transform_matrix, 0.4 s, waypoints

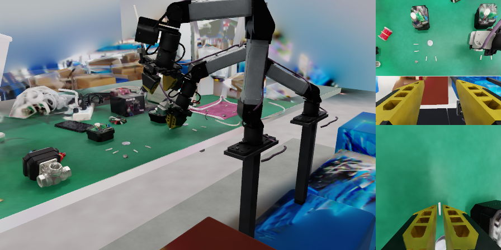R 361 253 15, 26 32 -91, 96 -3 27, 9. L 233 434 209, 36 -1 -93, 1 -100 2, 57. Camera -520 1098 407, 65 -69 -30, -73 -68 0
right matrix: -0.059 0.963 0.262 0.361 0.948 -0.028 0.316 0.253 0.312 0.267 -0.912 0.015; gripper: 0.009
left matrix: 0.933 0.013 0.361 0.233 0.019 -1.000 -0.012 0.434 0.361 0.018 -0.933 0.209; gripper: 0.057

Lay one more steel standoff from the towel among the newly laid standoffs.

right matrix: -0.054 0.962 0.266 0.350 0.947 -0.036 0.320 0.236 0.317 0.269 -0.909 0.049; gripper: 0.020
left matrix: 0.933 0.014 0.360 0.233 0.020 -1.000 -0.012 0.434 0.360 0.019 -0.933 0.209
